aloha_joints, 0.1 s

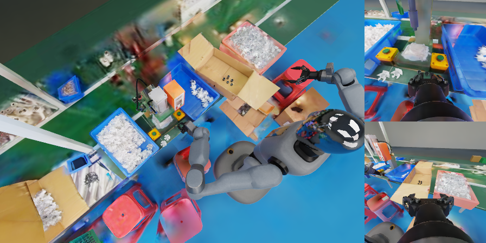R joints -128 52 109 122 50 -34 -51, 300 -457 257, 76 30 -57, 37 -93 -1, 103. L joints -24 -32 88 -104 -118 -1 -47, 565 293 14, 64 9 -77, 14 -99 0, 27. Camera 261 526 1373, 22 -19 -96, -65 -76 0
[-0.424, -0.560, 1.534, -1.818, -2.056, -0.014, -0.825, 0.26, -2.226, 0.904, 1.895, 2.123, 0.879, -0.601, -0.898, 1.00]

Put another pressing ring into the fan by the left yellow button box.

[-0.422, -0.564, 1.534, -1.815, -2.056, -0.016, -0.825, 0.00, -2.226, 0.904, 1.895, 2.123, 0.879, -0.601, -0.898, 1.00]
